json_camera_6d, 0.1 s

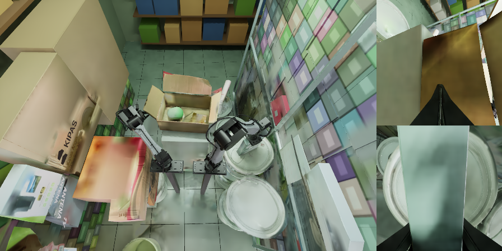R 421 99 1137, 27 39 88, 41 78 -47, 40. L -310 -95 1361, 75 -37 55, 41 -40 -82, 0. Camera 2060, -2 -50 -87
{"right": {"position": [0.421, 0.099, 1.137], "rotation": [0.873, -0.485, -0.053, 0.407, 0.784, -0.470], "gripper": 0.040}, "left": {"position": [-0.310, -0.095, 1.361], "rotation": [-0.526, -0.838, 0.145, 0.407, -0.397, -0.822], "gripper": 0.000}}

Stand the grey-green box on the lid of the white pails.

{"right": {"position": [0.420, 0.099, 1.137], "rotation": [0.873, -0.485, -0.053, 0.407, 0.784, -0.470], "gripper": 0.058}, "left": {"position": [-0.311, -0.094, 1.361], "rotation": [-0.525, -0.839, 0.145, 0.409, -0.398, -0.821], "gripper": 0.000}}
